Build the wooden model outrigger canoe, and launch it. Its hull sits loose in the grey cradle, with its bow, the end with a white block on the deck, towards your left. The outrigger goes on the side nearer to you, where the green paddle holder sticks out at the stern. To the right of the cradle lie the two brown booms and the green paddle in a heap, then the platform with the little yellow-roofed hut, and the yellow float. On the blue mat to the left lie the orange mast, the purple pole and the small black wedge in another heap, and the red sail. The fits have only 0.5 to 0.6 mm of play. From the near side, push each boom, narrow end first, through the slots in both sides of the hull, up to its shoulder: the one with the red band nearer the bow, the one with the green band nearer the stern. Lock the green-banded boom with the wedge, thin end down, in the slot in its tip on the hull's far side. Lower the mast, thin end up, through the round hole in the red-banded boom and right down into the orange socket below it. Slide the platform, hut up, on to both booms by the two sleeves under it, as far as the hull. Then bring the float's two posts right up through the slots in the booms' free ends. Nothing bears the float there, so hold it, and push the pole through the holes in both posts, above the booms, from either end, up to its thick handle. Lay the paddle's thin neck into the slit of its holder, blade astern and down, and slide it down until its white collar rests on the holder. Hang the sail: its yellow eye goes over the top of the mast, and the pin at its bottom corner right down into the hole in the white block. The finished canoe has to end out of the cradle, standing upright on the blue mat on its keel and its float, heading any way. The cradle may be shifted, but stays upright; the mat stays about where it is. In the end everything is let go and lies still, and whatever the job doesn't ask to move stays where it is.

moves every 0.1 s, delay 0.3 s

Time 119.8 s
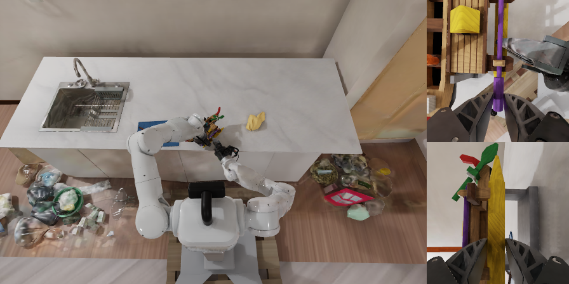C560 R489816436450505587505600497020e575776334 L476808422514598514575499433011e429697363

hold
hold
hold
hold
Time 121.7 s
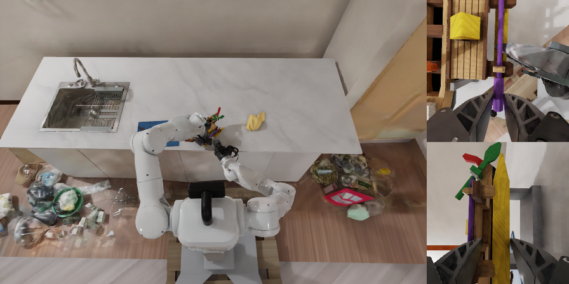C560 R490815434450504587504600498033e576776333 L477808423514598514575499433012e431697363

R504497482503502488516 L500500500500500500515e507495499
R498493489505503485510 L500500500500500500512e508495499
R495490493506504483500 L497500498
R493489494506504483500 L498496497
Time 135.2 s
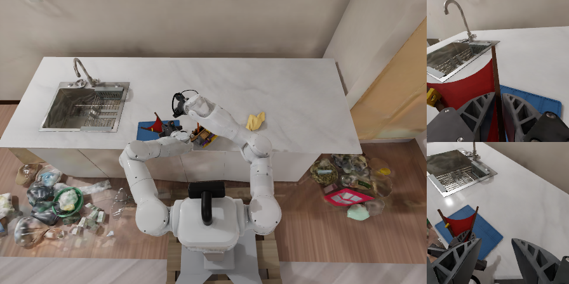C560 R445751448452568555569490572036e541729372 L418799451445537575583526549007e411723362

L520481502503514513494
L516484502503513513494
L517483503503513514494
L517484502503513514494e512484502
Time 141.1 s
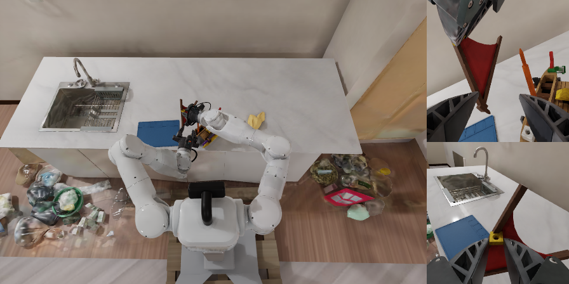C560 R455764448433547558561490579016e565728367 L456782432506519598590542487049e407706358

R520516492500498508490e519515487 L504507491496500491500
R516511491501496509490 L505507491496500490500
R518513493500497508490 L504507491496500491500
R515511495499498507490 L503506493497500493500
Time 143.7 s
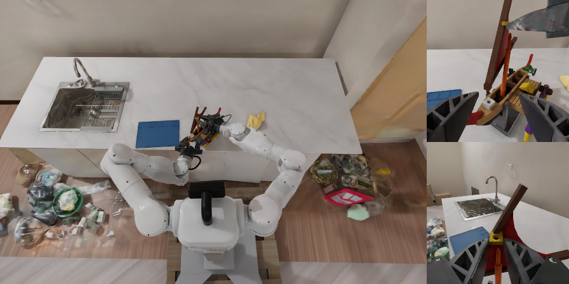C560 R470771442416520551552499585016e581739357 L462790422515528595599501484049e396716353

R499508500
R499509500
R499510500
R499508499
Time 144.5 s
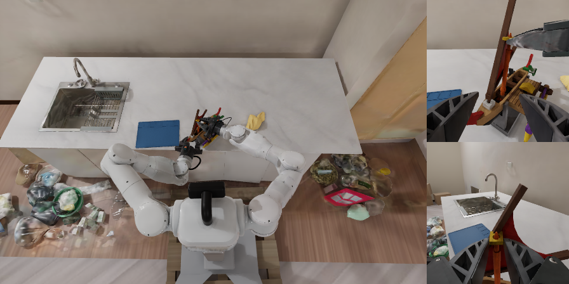C560 R470776442416520551552499585016e580741357 L462790422515528595599501484049e396716353

R500507500
R500506499
R500503499
R500503499
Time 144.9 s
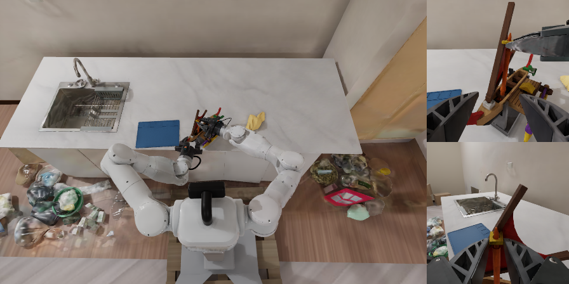C560 R470778443416519551552499585016e579742357 L462790422515528595599501484049e396716353

R500503499
R500503499
R500502500
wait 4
R500501500500500499515
R500501500500500499515
R500500500500500500512
R499497500
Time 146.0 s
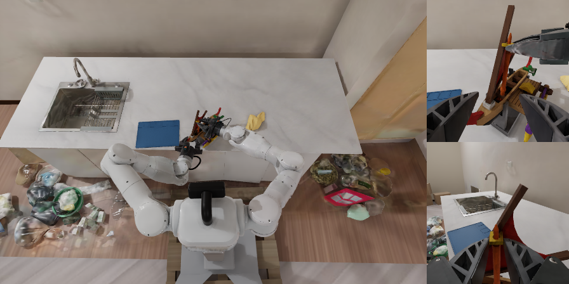C560 R470779442416520551552499585017e579742357 L462790422515528595599501484049e396716353

R499497500
R500498500
hold
R505498498 L502501501498498500475
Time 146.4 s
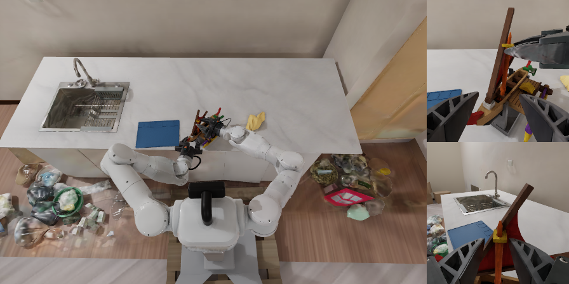C560 R470779442416521551552499586029e579742357 L462790422515528595599501484049e396716353

R510497495 L503502502497495499475
R522495490 L508503505495492498485
R530494487 L510505507492488497500
R523497492 L510501505495493498500
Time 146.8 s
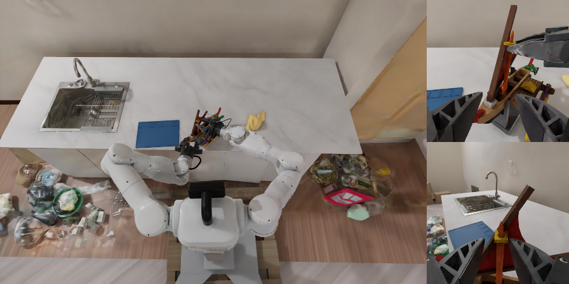C560 R472779441416520551552499585029e581742356 L462790422511531595599500488027e398716354

R525499496500501500521 L510500505497495498500
R531500496500500500521 L506504505494491498500
R538501498500501499511 L509502506494491498500
R538502499 L510501507495491498500
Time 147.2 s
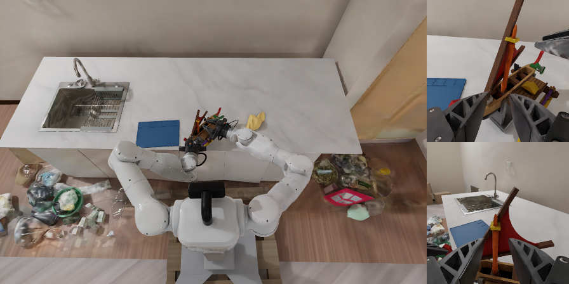C560 R481777438416520551552499586038e589740351 L464792424500539592600496501025e403717358

R538501499e515501482 L509503506494491498500
R540501501e514501482 L510503506494491497500
R528503501 L506501505497494498500
R527503501 L507501505497494499500e518493507
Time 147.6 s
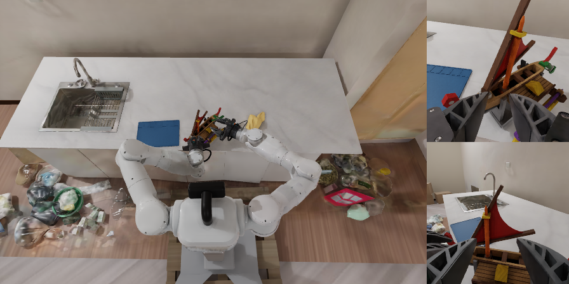C560 R495776437416520551551499586049e594738345 L467794425489548587599494516025e409719361

R532501499 L506504504494491498500e523492508
R540502501 L509499508495491498500
R533502501 L510501510494488498500
R526502501 L512505509491486497500
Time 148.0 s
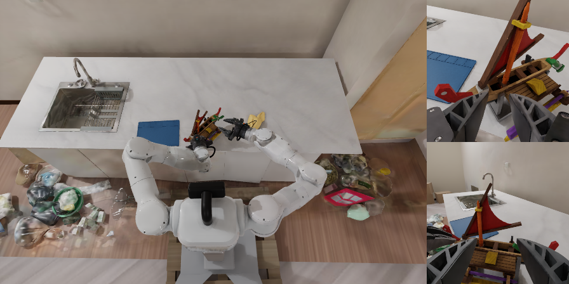C560 R507776437416520551551499586049e598738340 L469796426481555581596493528025e415720364

R515502500 L513505513491485496500e532500507
R507502500 L512504518491484496500e535498506
L512501528493486497500
L510502529493487497500
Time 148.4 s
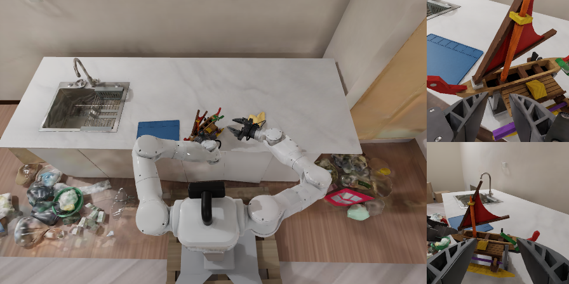C560 R517777438417520551552499585049e601736337 L473799429468566568588494547025e425721367

L507503521495490498500
L506502517496492498500e527501500
L505503515496493498500e526500499
L504498518498494499500
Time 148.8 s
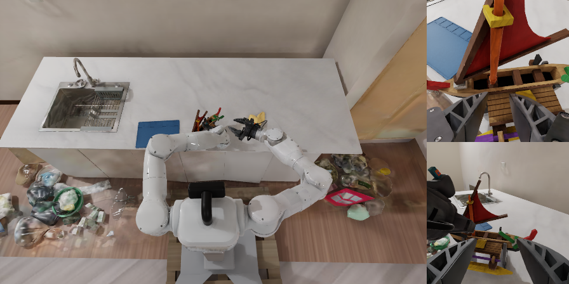C560 R517777438417520552552499585049e601736337 L476800439460573555578496562025e438722369

L503500513498495499500
L504502509498496499500
L503501506498497499500
L503501506498497499500
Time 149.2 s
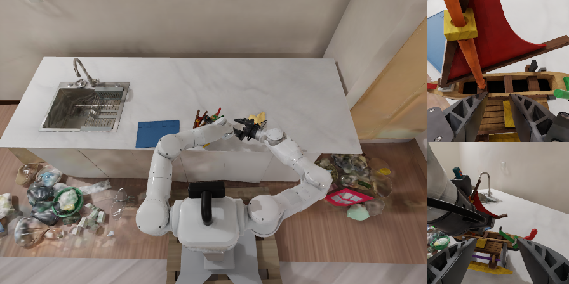C560 R517777437417520552552499585049e601736336 L478801444457576548573498568025e446724369

L503501506498497499500
L503502506498497499500
L503501505498497500500
L502500503
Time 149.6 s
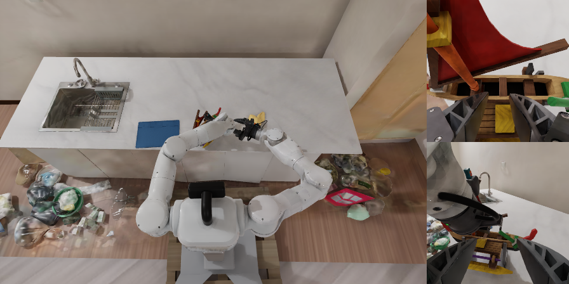C560 R517777437417520552552499585049e601736336 L478801447456578544570499571025e452726368

hold
hold
hold
hold
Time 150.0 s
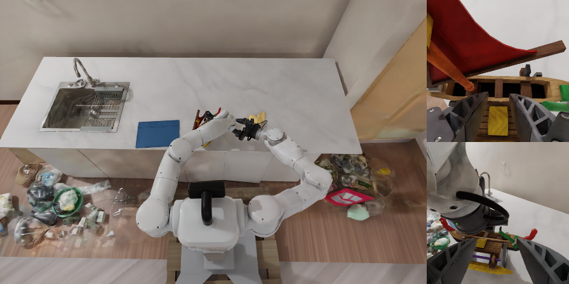C560 R517777437417520552552499585049e601736336 L479801448455579542568501573025e456728367

L497507503
L493514507
L490518510
L490519510
L492514507
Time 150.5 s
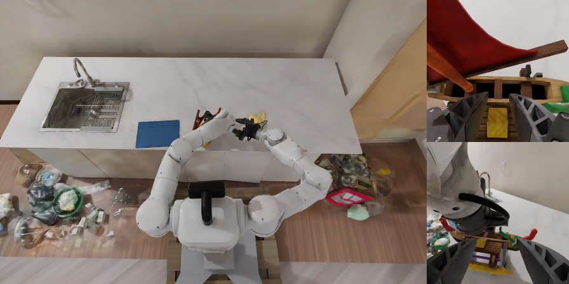C560 R517777437417520552552499585049e601736336 L478804450455579541568500573025e457730367

L494509504e499509499
L498503503501500499475e497504500
L500503499500500498475
L499499501500500500488
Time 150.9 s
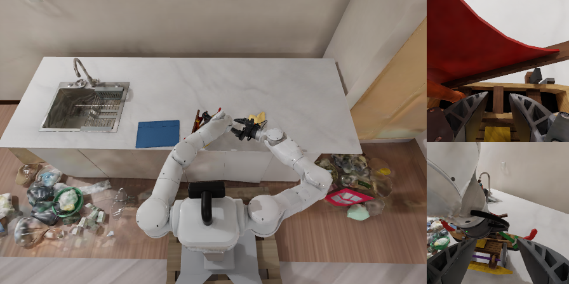C560 R517777437417520552552499585049e601736336 L474809453454578542568501573025e459734366

L500499501500500500489
L500499501501500500489
L500497501
L500495501
